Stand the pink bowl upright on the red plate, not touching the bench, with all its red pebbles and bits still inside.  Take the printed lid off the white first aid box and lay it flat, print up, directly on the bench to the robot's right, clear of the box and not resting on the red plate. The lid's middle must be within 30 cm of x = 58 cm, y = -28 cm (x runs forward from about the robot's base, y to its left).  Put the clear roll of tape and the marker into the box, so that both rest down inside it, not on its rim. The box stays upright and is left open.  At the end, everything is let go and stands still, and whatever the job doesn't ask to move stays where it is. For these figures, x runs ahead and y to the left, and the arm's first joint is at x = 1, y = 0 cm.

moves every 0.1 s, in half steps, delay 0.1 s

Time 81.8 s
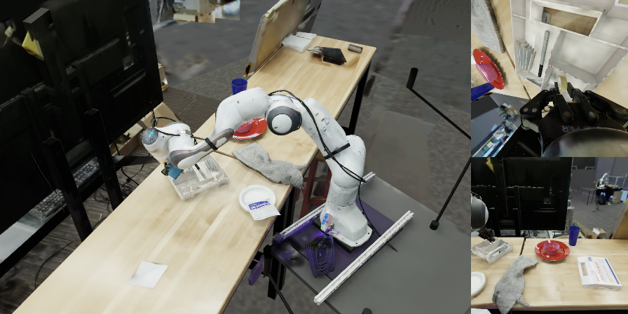C540 R434796578520587545435546439031e537704550

R493398477499500493523
R496398487499500493540
R499400493496498493535
R500420494496498493536
R500440494496498493528
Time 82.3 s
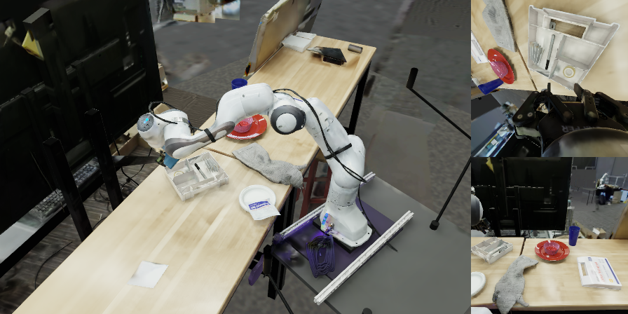C540 R433777575519587546434546440065e539701547

R502466493498498491519
R502486493498498491511
R502496493498498491500
R502500493498498491500
R502500496498498491500
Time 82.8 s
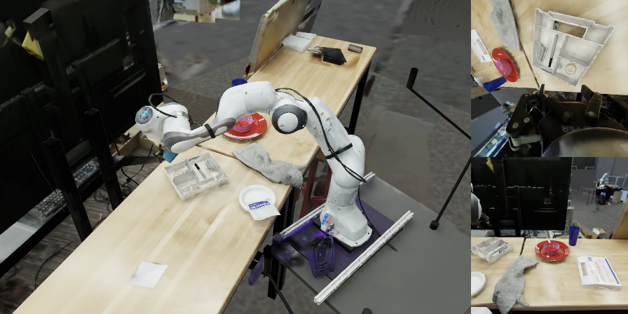C540 R433771575519587546434546440089e540700546

R502500496498498491500
R496500496497498494500
R492500497
R492500500
R493498501
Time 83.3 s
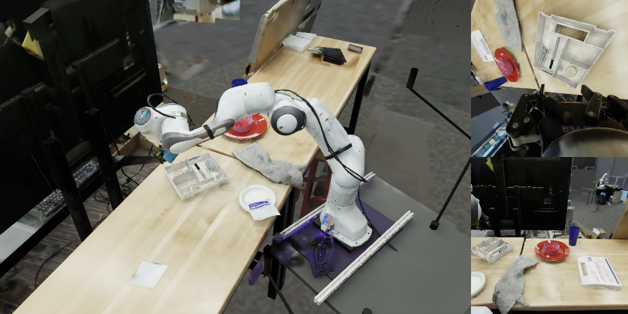C540 R434771574522586546437548439089e539701546

R496498501
hold
hold
hold
hold
